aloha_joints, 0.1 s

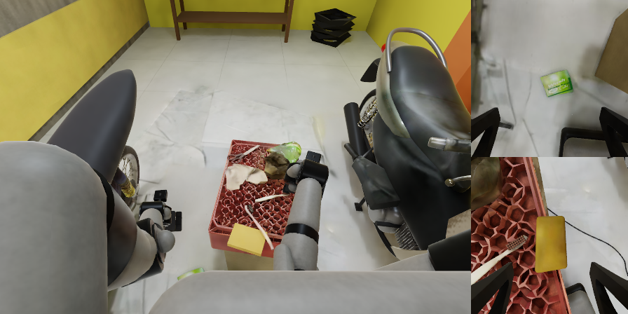R joints 20 -33 5 -107 -27 62 8, 522 -162 715, 44 -19 -88, -40 -92 0, 69. L joints -11 2 23 -41 -16 29 -14, 485 320 549, 36 5 -93, 10 -99 -1, 89. Torso joints 625. Base. Camera 65 58 1350, 69 0 -72, 0 -100 0
[-0.196, 0.030, 0.396, -0.710, -0.287, 0.504, -0.243, 0.99, 0.345, -0.575, 0.091, -1.870, -0.472, 1.089, 0.145, 0.77, 0.625, 0.000, 0.000, 0.000]

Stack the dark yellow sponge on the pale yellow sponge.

[-0.195, 0.030, 0.396, -0.710, -0.287, 0.504, -0.244, 0.99, 0.351, -0.576, 0.085, -1.881, -0.475, 1.103, 0.145, 0.77, 0.618, 0.000, 0.000, 0.000]
